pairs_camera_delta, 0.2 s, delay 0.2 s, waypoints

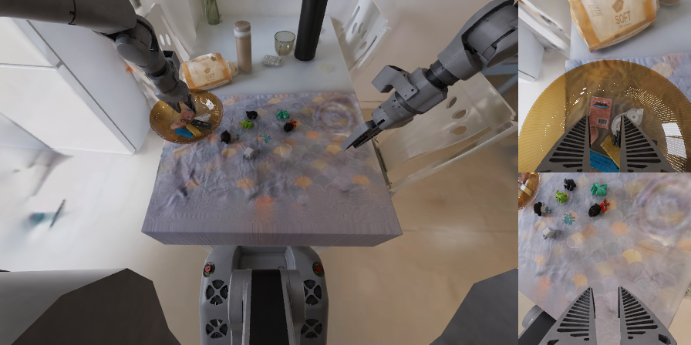R 275 -84 621, -35 45 82, 86 -19 47, 43. L -277 -241 805, 1 19 98, 100 6 -2, 52. Base. Head 0 60. Camera 633, 0 -51 -86

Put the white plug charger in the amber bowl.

R: position x=+0 y=+0 z=+0 rotation rx=-0.5 ry=+0.0 rz=+0.5 grip=+1 | L: position x=+70 y=+13 z=-77 rotation rx=-1.5 ry=+3.1 rz=+4.9 grip=+1 | base forward=+0 left=+0 turn_left=+0.0
